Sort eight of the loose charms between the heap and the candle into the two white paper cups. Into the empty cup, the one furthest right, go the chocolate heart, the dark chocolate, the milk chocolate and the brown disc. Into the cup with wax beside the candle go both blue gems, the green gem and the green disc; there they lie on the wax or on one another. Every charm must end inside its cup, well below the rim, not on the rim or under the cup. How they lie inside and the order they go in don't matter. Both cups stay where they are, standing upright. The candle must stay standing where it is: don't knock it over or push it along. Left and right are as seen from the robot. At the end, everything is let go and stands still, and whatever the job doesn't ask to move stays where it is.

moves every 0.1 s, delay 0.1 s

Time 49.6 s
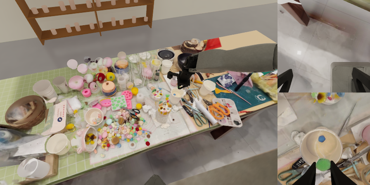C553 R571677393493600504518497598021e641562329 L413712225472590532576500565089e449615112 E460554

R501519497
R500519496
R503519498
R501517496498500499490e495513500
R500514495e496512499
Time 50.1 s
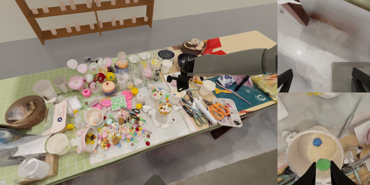C553 R573686394495600503517498599021e637568331 L413712225472590532576500565089e449615112 E460554

R501514494
R504515492
R503513492
R500509496
R500508497
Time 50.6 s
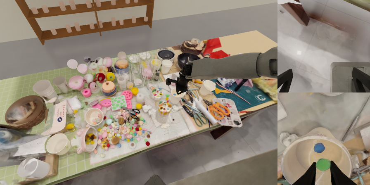C553 R572692393495600502516499599021e636572331 L413712225472590532576500565089e449615112 E460554

R500506497
R501504496
R500502496
R501501497
R501501497
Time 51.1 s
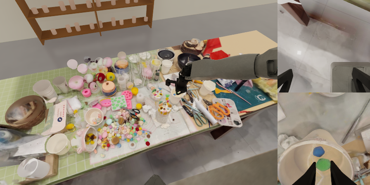C553 R572693394495600502516499599021e635573331 L413712225472590532576500565089e449615112 E460554

R501501497
R501500497
R501500497
R501500498
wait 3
R500499500500500500514
R500499500500500500508
hold
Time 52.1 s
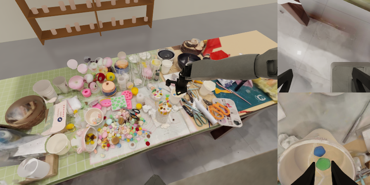C553 R572694393495600502516499599027e635573331 L413712225472590532576500565089e449615112 E460554

hold
hold
hold
R500487500
R500474500
R497456496501500501500
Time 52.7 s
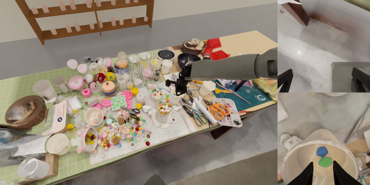C553 R572693391496600501516500599029e636572331 L413712225472590532576500565089e449615112 E460554

R494443496502502502500
R488449491503503504500
R486463487503503504500
R485473481501502504500
R483476477500502504500
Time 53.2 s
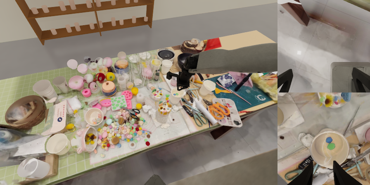C553 R567672386491599504520498598029e644560327 L413712225472590532576500565089e449615112 E460554

R483474480501502504500
R485472482502502505500
R485471483502503505500
R484472482502503504500
R482473481502503504500
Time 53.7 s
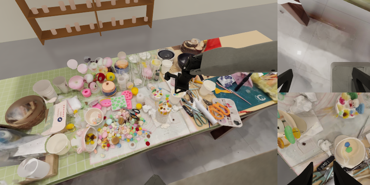C553 R559663375484599504524500597029e648554324 L413712225472590532576500565089e449615112 E460554

R480475480502503504500
R481477478501503504500
R480478478501503504500
R479480477502503504500
R478482477502504504500
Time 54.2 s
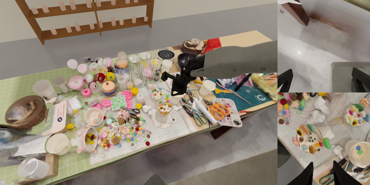C553 R550653363478597507530500595029e650549322 L413712225472590532576500565089e449615112 E460554

R477487475501505503500
R477490474501505503500
R476498473501504502500
R474505471500504501500
R474512472498504500500
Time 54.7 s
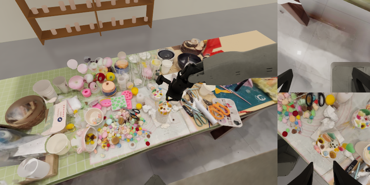C553 R540648350476596513541498591029e649551323 L413712225472590532576500565089e449615112 E460554

R475517473497504500500
R480523476497503498500
R482527478497503496500
R483529481497503496500
R483530482496502496500e480536507
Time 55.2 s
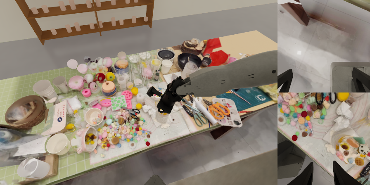C553 R531658339481598512548499588029e641563329 L413712225472590532576500565089e449615112 E460554

R486531484496502495500e480536505
R488536484496502494500e478537505
R489541481494502494500
R488537480494502494500
R488531487496502494500
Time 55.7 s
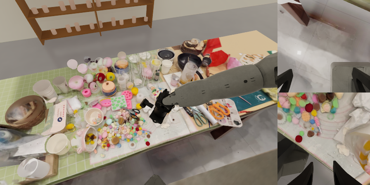C553 R526675331491599505552500586029e631579332 L413712225472590532576500565089e449615112 E460554

R487531489497502495500
R487532488496502495500e472519508
R489533485496502495500e470516509
R486529491497502496500
R480520501499502498500
